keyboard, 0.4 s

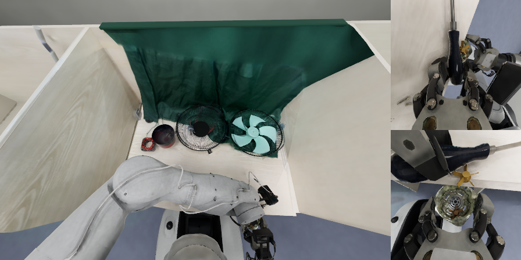R 256 724 -141, -7 48 87, 100 0 7, 91. L 231 656 -109, 37 89 -27, 30 -39 -87, 36. Camera 676, -2 90 43, 100 2 0

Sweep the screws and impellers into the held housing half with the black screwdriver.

R> d5 r1 x41 L> d4 s10 x36
